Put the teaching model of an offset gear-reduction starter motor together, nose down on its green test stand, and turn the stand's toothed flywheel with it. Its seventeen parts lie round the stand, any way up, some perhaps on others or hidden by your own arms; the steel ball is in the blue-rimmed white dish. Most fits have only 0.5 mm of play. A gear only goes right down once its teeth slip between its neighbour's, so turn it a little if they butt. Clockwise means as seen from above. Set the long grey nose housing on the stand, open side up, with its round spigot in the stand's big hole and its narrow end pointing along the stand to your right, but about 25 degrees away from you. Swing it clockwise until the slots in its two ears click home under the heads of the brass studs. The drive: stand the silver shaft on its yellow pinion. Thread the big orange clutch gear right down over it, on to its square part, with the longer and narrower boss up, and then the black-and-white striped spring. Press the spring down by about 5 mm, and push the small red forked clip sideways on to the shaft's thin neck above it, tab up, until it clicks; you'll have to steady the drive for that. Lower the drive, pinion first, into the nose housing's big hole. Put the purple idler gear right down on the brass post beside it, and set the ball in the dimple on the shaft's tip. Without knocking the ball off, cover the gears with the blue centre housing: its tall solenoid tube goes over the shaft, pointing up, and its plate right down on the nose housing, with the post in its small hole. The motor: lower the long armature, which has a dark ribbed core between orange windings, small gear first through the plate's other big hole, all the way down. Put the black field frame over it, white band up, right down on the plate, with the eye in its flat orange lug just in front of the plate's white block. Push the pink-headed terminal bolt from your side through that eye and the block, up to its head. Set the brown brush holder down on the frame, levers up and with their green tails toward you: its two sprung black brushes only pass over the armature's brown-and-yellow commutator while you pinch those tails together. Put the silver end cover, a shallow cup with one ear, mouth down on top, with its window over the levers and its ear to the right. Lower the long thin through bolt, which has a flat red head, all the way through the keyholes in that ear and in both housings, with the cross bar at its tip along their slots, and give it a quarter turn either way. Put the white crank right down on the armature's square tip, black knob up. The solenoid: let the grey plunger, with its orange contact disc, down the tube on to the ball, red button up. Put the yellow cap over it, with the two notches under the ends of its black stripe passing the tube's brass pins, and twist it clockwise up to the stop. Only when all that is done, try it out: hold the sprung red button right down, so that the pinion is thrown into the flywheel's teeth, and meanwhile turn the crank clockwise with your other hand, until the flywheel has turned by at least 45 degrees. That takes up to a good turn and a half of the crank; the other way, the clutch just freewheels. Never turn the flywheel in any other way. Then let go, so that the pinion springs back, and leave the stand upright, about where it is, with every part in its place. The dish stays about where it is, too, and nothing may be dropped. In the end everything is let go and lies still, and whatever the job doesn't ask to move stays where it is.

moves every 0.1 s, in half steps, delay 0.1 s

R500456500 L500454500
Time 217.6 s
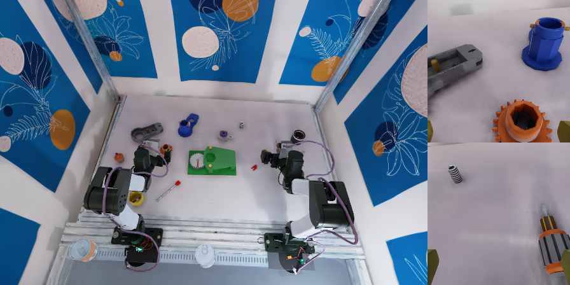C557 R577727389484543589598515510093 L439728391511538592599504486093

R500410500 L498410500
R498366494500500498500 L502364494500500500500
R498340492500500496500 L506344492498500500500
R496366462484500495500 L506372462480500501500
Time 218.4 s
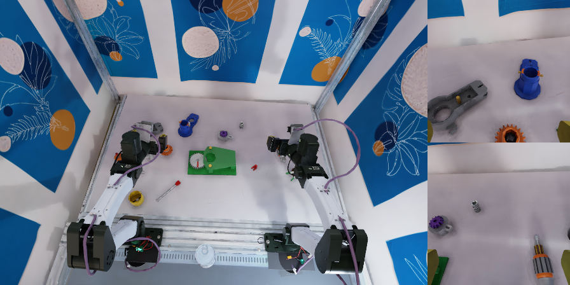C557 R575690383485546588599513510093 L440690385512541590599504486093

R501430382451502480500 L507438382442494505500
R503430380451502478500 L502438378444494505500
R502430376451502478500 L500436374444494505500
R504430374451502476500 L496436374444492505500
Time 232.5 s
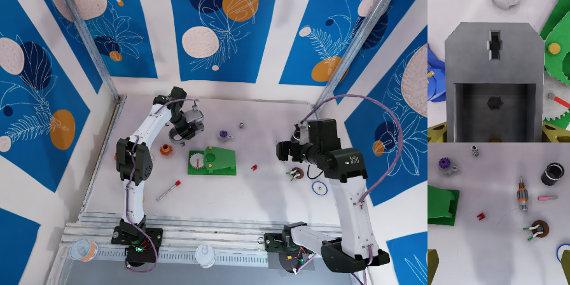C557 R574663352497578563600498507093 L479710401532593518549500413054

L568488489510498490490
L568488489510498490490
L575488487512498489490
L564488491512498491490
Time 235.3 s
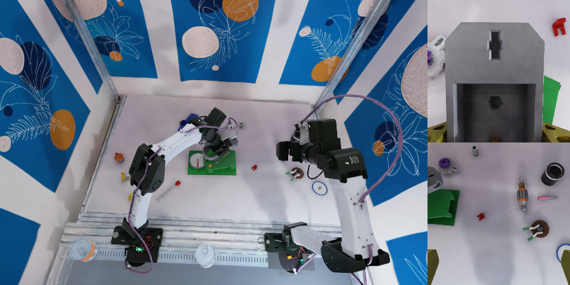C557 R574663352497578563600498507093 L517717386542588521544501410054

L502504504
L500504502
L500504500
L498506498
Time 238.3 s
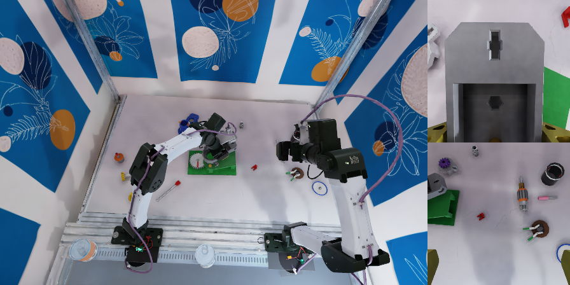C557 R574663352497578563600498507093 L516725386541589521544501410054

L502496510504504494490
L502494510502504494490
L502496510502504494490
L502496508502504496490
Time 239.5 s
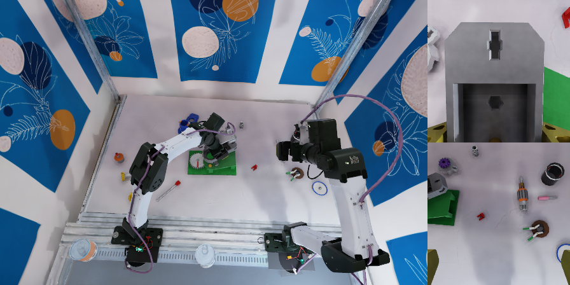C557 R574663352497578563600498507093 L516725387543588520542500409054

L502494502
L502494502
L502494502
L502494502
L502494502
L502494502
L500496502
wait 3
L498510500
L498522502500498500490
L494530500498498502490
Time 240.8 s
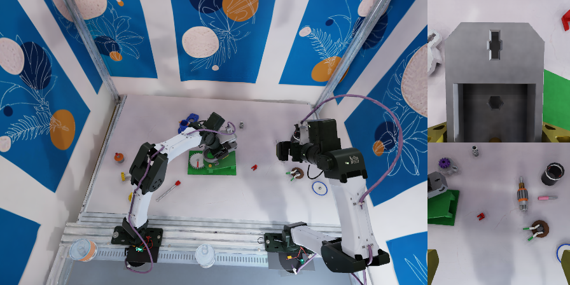C557 R574663352497578563600498507093 L517724387544587521542501409054

L490542494494498504490
L479550485490498508490
L469554479489496513490
L463550476487496515490
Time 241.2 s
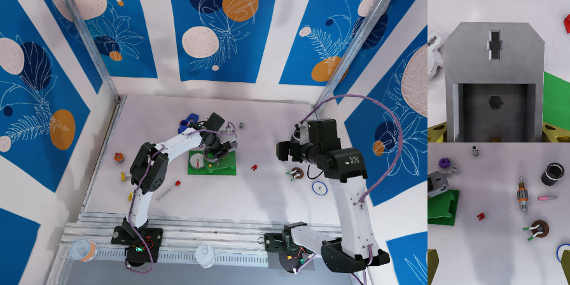C557 R574663352497578563600498507093 L517725388544587521542501409054

L461546476487496515490
L465544476487496519490
L467546473485498523490
L469546475483498527490
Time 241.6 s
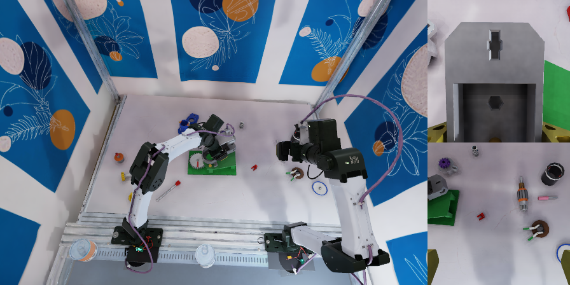C557 R574663352497578563600498507093 L515728387542589520543500410054

L473546477481498529490
L471544477481498533490
L469544477484498535490
L475538481487500531490
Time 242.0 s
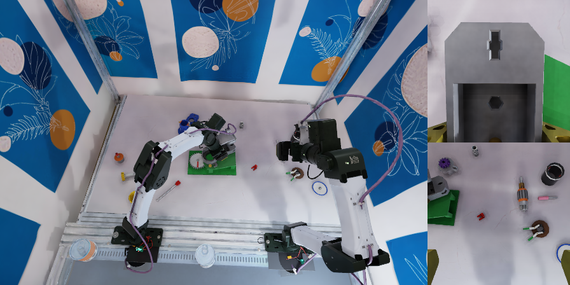C557 R574663352497578563600498507093 L515730387537592515543497410054

L479532483491500524490
L479528485495500520490
L483522489497500514490
L490520490499500512490
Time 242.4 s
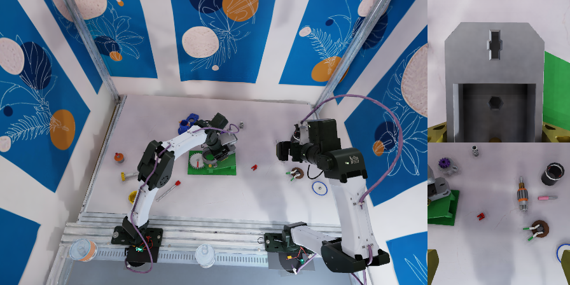C557 R574663352497578563600498507093 L515731387533593514543498410054

L494516494500500510490
L496516496500500508490
L496516496500500508490
L496516494500500508490
L496516496500500508490
L496516496500500508490
L496514496500500508490
L496514496500500506490
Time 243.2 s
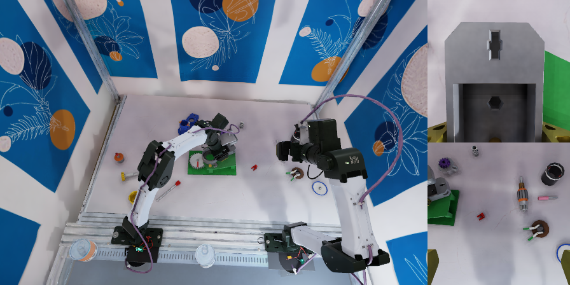C557 R574663352497578563600498507093 L515731387532593515543499410054

L496512496
L496512496
L496512496
L496510496
L496510496
L496510496
L496510496
L498510494
L498510494
L498510496
L498508494498512502490
L498506492500522502490
L499506488500532502490
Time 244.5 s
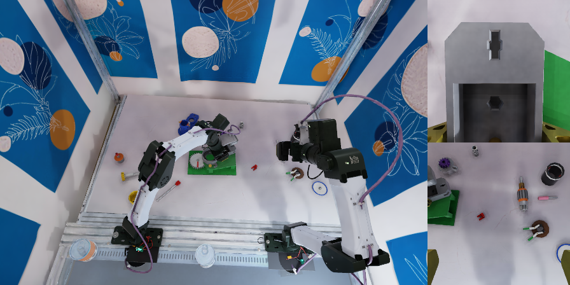C557 R574663352497578563600498507093 L516731387531594515542501409054

L499504486500538502490
L499504482500544502490
L499504480500546502490
L497504478500548502490
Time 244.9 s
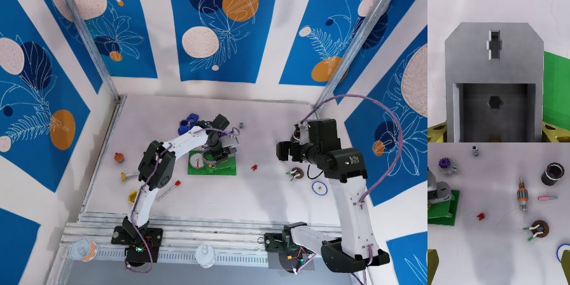C557 R574663352497578563600498507093 L516731384533594511527501404054

L497506478500548502490
L495504478498548504490
L495504478498550504490
L493504482500540502490
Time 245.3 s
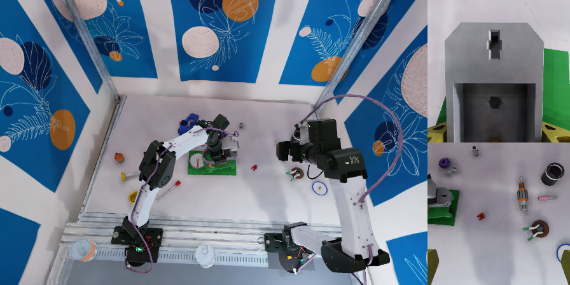C557 R574663352497578563600498507093 L517731382534594505512501401054

L493504486500530502490
L494504492500520502490
L492504494500514502490
L492504496500512502490
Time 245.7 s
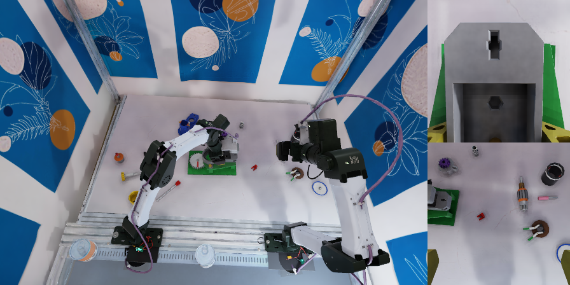C557 R574663352497578563600498507093 L517731380535594502502501400054

L492504496500512502490
L492504496498510502490
L492504498498510502490
L496502498500504500490
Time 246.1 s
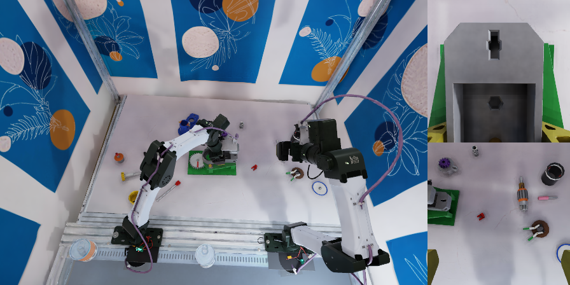C557 R574663352497578563600498507093 L517731380535594502501501400054

L498500500500500500490
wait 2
L498500500500500500538
L498500500500500500538
L498498498500500500525
L498492496
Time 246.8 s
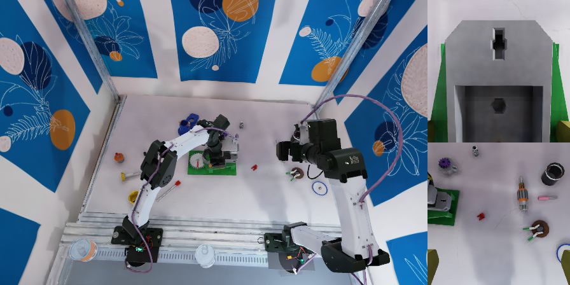C557 R574663352497578563600498507093 L517732381534594502501502400091

L498492494
L498492494
L498492494
L498492494
L498492494
L498492494
L498492494
L498492496
L498492494
L498492496
L500494496
L500494498
L500492498
L500494498
L500494498
L500494498
L500494498
L500494498
L500494498
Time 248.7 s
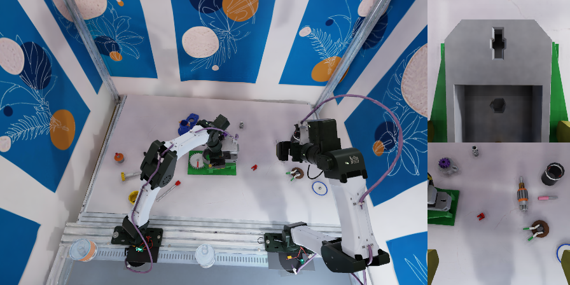C557 R574663352497578563600498507093 L517732381534594502501502400091

L502494500
L502494502
L502492502
L502494502
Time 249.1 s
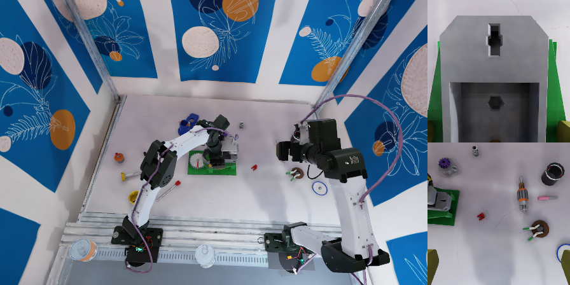C557 R574663352497578563600498507093 L516733380533594501501501400091

L504494502
L504494504
L504494504
L504496504
L504496504
L494482498498500500500
L482468495496500502500
L470444493
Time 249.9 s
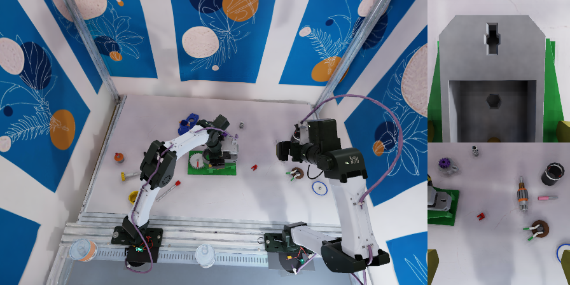C557 R574663352497578563600498507093 L516732379533595500501500400091

L460420498496498504500
L444400493496496510487
L423394489493494516487
L397406487493490524490
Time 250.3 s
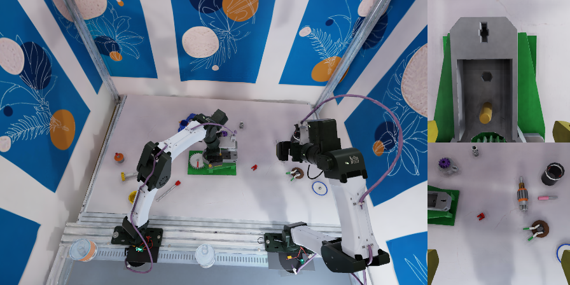C557 R574663352497578563600498507093 L512720378532595500500500400082

L381420489497488530500
L371452490500486534495
L373472492502486534500
L388488495501488532500
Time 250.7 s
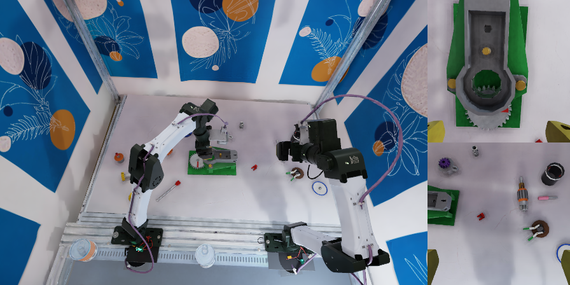C557 R574663352497578563600498507093 L497706377523597502506501400073

L387504491498488534500
L387514489496488534500
L383516485496488534500
L381512485498488534493
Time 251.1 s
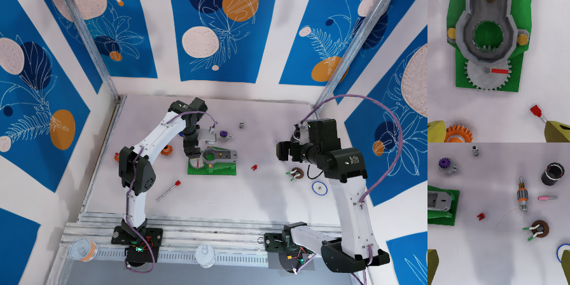C557 R574663352497578563600498507093 L483705374511599502511501401073

L381508487498488534493
L383506487498488534500
L381512487498488534500
L381516485496488536500
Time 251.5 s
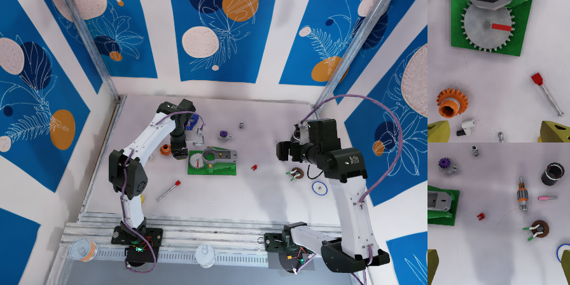C557 R574663352497578563600498507093 L470705373501600503516503401067

L383516485496490536500
L387522487496490534500
L385528487494490534500
L389530491494490534500
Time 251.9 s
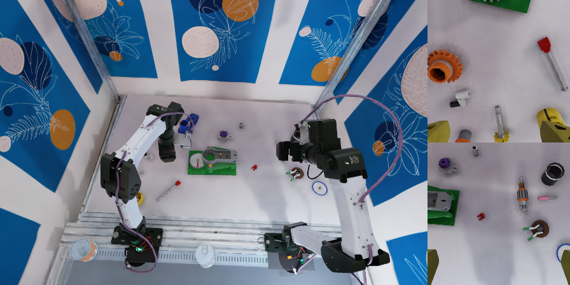C557 R574663352497578563600498507093 L455707370489599501521504402067

L394536497495492532492
L398542499497492532492
L402546500497492530500
L404550502497492530494
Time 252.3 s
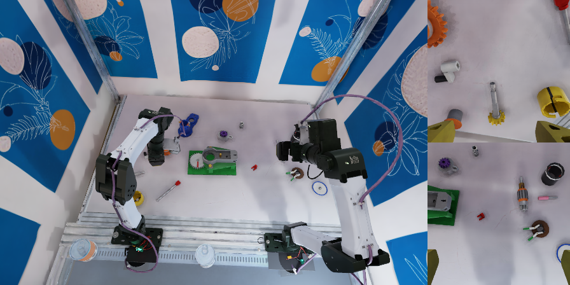C557 R574663352497578563600498507093 L439714367476597495526502404059

L406554504495492530494
L406558502493492530500
L414556498491492528500
L424556495489494527500
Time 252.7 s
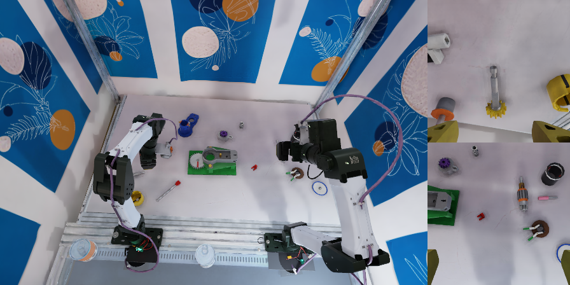C557 R574663352497578563600498507093 L429721366469595492530502405054

L434552493487496525500
L450542496489498521500
L454540494487496519495
L456538492487496517495
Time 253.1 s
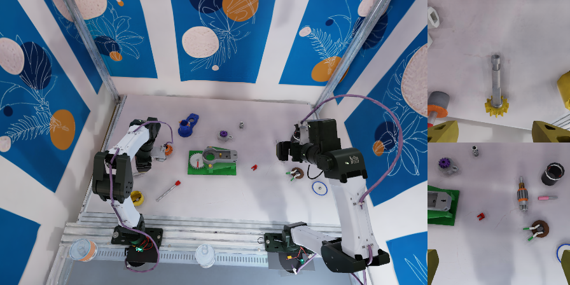C557 R574663352497578563600498507093 L423725365463592490532503405052

L454540490485496517500
L455538488485496517500
L459536490485498515500
L461534488485498515500
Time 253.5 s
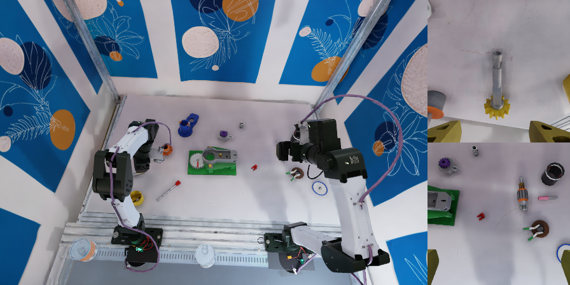C557 R574663352497578563600498507093 L420728364461591488534502406050

L461534488485498515500
L461534486485496515500
L465530488485498515500
L469526489487498513500
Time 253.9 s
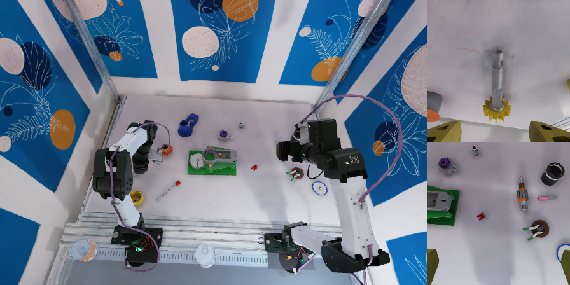C557 R574663352497578563600498507093 L418730364460591486534501406050

L473522489487498513500
L473520489487498513500
L473520487487498513500
L473520487487498513500
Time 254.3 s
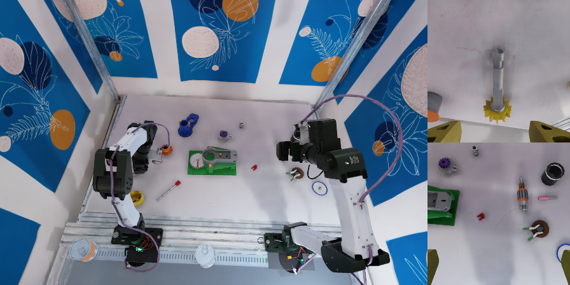C557 R574663352497578563600498507093 L417731364460590486535501406050

L477516489488498511500
L486508493492500506500
L494502496
hold
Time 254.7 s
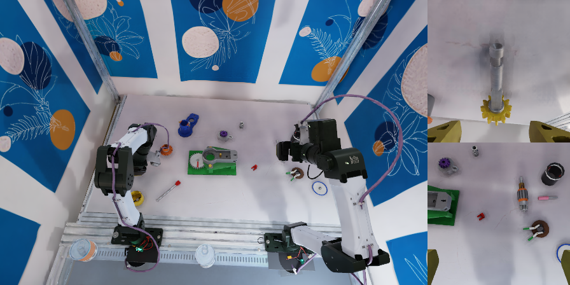C557 R574663352497578563600498507093 L414733363456588482535498406050

hold
hold
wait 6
L492520492500500500500
L484534491502500502500
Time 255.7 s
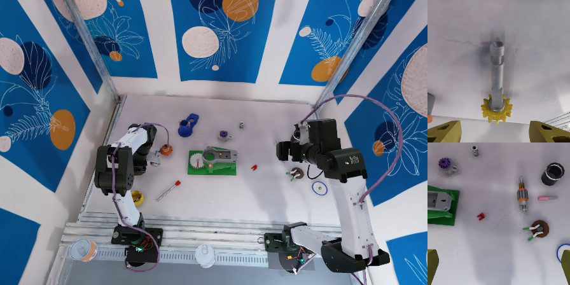C557 R574663352497578563600498507093 L414734362455587481535497406050

L480542493
L480536509510502504500
L483530519514502503500
L483528519514502503500
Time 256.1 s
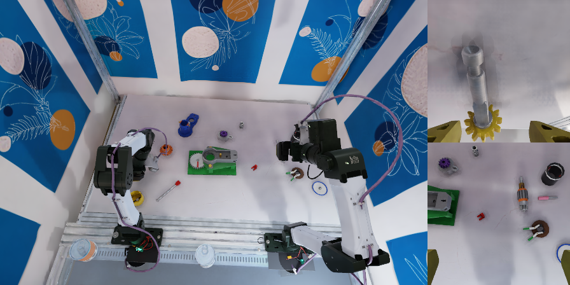C557 R574663352496578563600498507093 L412739358455587478535494407050

L485524519512502503500
L487518519510502504500
L489516519510502504500
L489516517510502502500
